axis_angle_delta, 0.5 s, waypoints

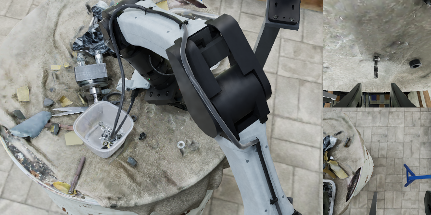R 278 -354 322, 49 0 -87, -1 -100 -1, 98. L 194 48 46, -54 4 -84, -9 -100 1, 30. Camera 177 428 792, 8 -43 -90, -98 -18 0

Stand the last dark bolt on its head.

right position: 0.0 0.0 0.0
left position: 1.7 0.8 8.8; rotation: -0.09 -0.79 0.61 18.2; gripper: 2.6
